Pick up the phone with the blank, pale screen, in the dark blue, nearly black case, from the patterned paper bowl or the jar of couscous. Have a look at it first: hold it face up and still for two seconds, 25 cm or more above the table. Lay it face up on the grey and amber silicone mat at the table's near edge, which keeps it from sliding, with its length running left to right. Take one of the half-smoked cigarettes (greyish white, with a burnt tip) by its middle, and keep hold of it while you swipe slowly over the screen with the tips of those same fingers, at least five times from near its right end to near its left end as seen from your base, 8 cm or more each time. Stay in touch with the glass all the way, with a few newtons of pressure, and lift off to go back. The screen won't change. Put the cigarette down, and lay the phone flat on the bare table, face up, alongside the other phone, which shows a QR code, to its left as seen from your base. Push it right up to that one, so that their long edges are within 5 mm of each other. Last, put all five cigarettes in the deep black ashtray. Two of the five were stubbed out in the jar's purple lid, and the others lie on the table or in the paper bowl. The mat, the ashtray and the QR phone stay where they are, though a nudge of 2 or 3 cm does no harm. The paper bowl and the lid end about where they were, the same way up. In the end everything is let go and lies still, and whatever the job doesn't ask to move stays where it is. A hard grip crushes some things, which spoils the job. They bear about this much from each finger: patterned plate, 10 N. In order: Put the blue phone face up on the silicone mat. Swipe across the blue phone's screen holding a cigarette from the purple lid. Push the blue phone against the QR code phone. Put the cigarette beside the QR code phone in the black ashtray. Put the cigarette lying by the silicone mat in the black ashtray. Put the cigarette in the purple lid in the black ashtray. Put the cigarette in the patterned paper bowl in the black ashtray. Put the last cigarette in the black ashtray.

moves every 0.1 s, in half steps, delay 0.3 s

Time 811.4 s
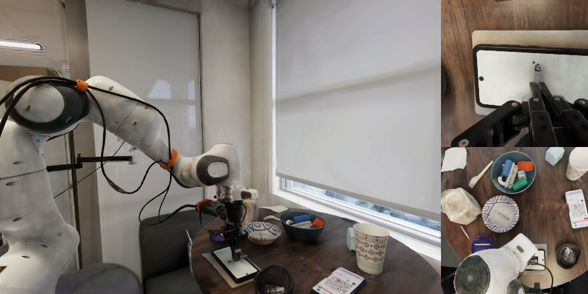C504 R509598412510598482452521585005e410487365

R461508537
R461508535
R459508536
R467494527
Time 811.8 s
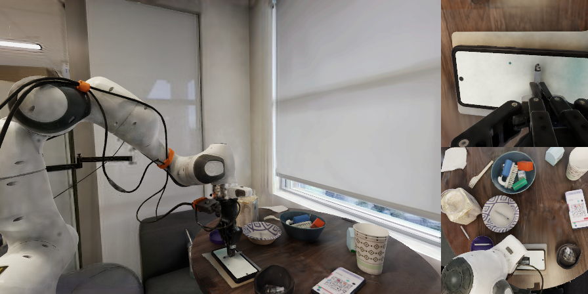C504 R506598417510598482452521585005e409487365

R472478519
R502470485
R532462454499506498495
R569470405
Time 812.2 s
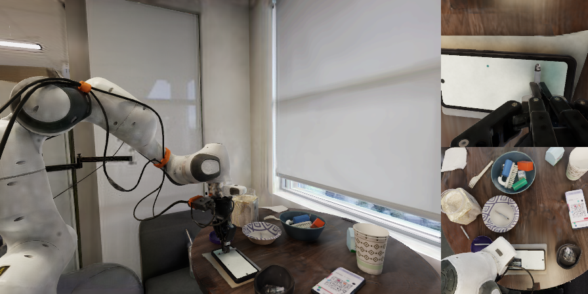C504 R501598422509598481452521585005e408487365

R598482363
R597504355
R590522365
R561530420
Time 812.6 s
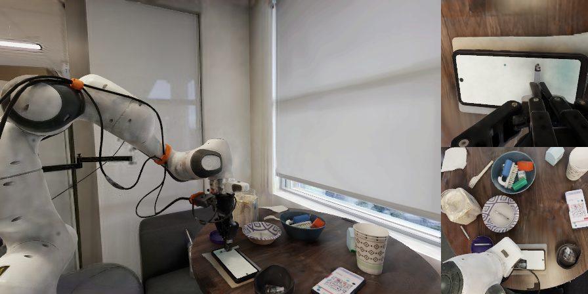C504 R507594412509598481454521586005e407487364

R538536467500496494495
R522534497500496494495
R514530506500496494495
R512524505498496492495
